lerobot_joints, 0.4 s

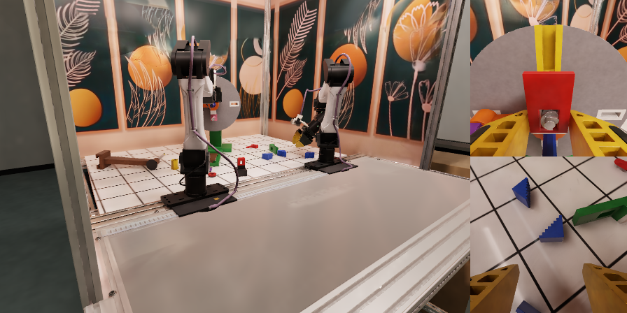R joints -40 70 30 -57 -45 -101, 175 -304 64, 39 59 -71, 83 -55 0, 61. L joints -35 85 50 35 -1 -1, 385 34 294, 82 -57 0, -57 -82 2, 34. Camera -667 608 328, 80 -54 -26, -55 -83 0
{"right_j1.pos": -40.1, "right_j2.pos": 70.3, "right_j3.pos": 29.8, "right_j4.pos": -57.3, "right_j5.pos": -45.1, "right_j6.pos": -101.1, "right_grip.pos": 66, "left_j1.pos": -35.3, "left_j2.pos": 84.6, "left_j3.pos": 49.6, "left_j4.pos": 35.0, "left_j5.pos": -0.5, "left_j6.pos": -1.3, "left_grip.pos": 36}

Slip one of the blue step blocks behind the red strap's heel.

{"right_j1.pos": -40.1, "right_j2.pos": 70.3, "right_j3.pos": 29.8, "right_j4.pos": -57.3, "right_j5.pos": -45.1, "right_j6.pos": -101.1, "right_grip.pos": 67, "left_j1.pos": -35.2, "left_j2.pos": 87.9, "left_j3.pos": 53.9, "left_j4.pos": 34.1, "left_j5.pos": -0.5, "left_j6.pos": -1.2, "left_grip.pos": 25}
